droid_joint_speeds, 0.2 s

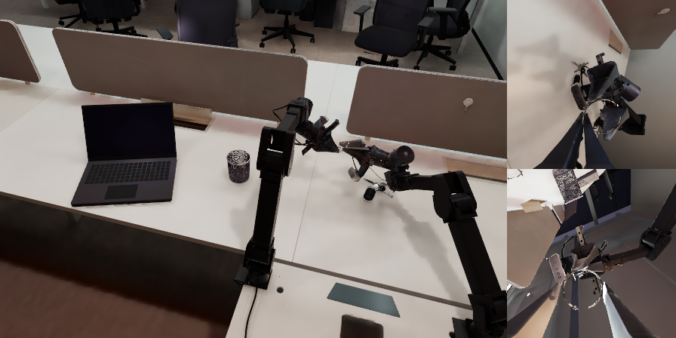R joints 29 147 107 74 -63 -130, 443 123 195, -11 96 25, -91 -20 35, 60. L joints -2 115 105 -61 51 -21, 436 149 181, 15 -80 -58, 10 -58 81, 2. Camera -523 171 939, 71 20 -68, 27 -96 0

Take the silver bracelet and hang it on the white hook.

[0.00, 0.00, 0.00, 0.00, -0.01, -0.01, 0.55, 0.00, 0.00, 0.00, 0.00, 0.00, 0.00, 1.00]
